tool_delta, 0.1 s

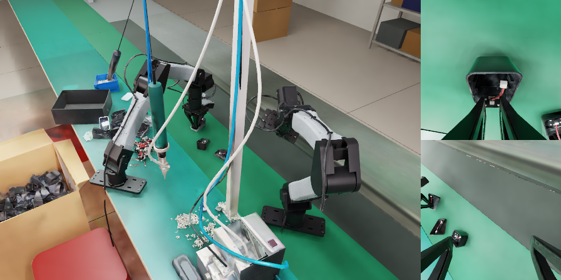R 237 699 971, -5 71 70, 89 35 -30, 90. L -62 854 1225, 0 100 -1, 79 0 -62, 19. Camera 882, 0 61 79, 100 0 0

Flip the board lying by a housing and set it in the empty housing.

R500500500500500500501 L500500506500500500498
